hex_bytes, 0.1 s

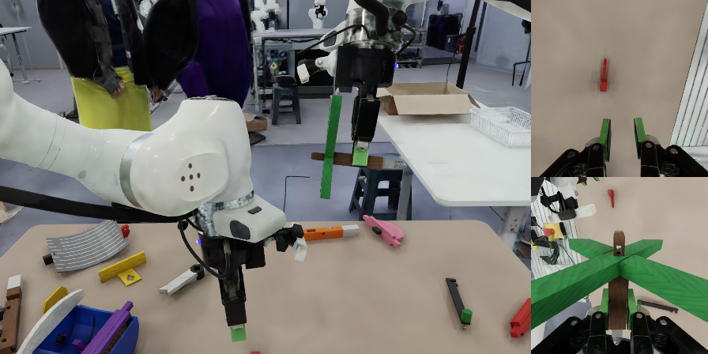R 144 248 575, -12 93 -35, 13 37 92, 21. L -52 466 442, 8 98 -18, 14 -19 -97, 29. Camera 567, -1 44 90, 100 2 0

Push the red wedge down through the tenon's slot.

800800800800800800FFF82F7D684786B7F7884AB4
